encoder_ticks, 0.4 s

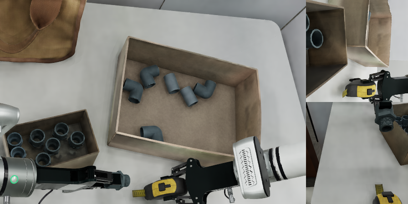R joints 16 93 -111 -77 -90 -69 91, 262 -109 67, 0 69 -72, 100 2 2, 32. L joints -18 -108 95 60 80 82 -166, 268 31 148, -2 -93 -37, -1 -37 93, 25. Camera 127 190 855, 35 -32 -88, -13 -95 29
2228,3104,780,1176,1022,1269,3087,32,1844,817,3124,2728,2953,2985,165,25

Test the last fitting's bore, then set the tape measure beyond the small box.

2205,3115,872,1267,1213,1166,2943,0,1844,817,3124,2728,2953,2985,165,0
